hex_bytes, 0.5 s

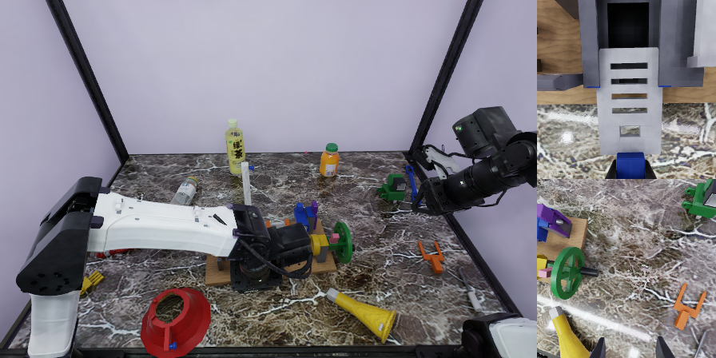R 324 430 409, -21 88 42, 96 10 27, 35. L -33 590 325, -2 96 27, 99 -1 12, 18. Camera 653, -1 65 76, 100 1 0

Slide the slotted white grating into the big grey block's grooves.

800800800800800800A1482180B805801809800F92
